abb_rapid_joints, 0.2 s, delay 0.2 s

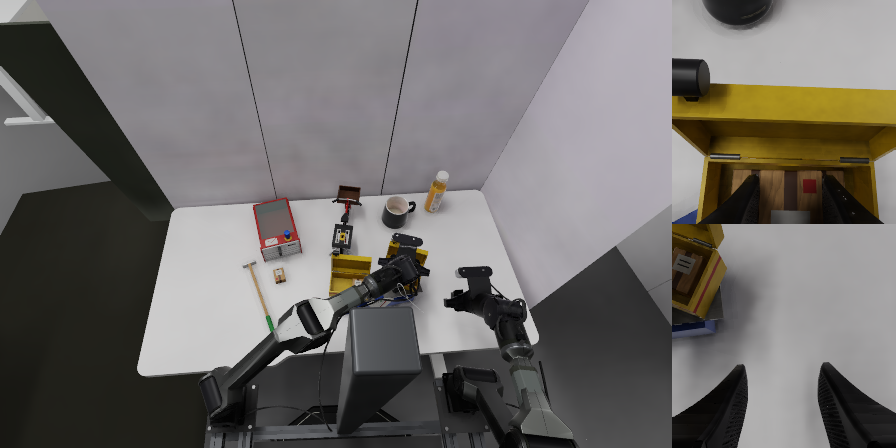R joints -8 52 -30 5 43 -14, 212 -325 177, 52 2 -86, 3 -100 -1, 40. L joints -65 146 -140 23 65 -49, 337 -192 128, 49 -22 -85, -34 -94 5, 34. Camera -127 34 1072, 55 -3 -84, -5 -100 0
T_ROB_R: MoveAbsJ [-7.5,51.9,-30.2,5.4,43.3,-13.6], vmax, fine, tool0;
T_ROB_R: g_MoveTo 40.1;
T_ROB_L: MoveAbsJ [-64.7,145.6,-140.2,23.1,64.9,-49.4], vmax, fine, tool0;
T_ROB_L: g_MoveTo 33.8;

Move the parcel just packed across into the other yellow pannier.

T_ROB_R: g_MoveTo 39.5;
T_ROB_L: MoveAbsJ [-64.9,146.0,-136.2,24.5,61.2,-50.9], vmax, fine, tool0;
T_ROB_L: g_MoveTo 29.8;
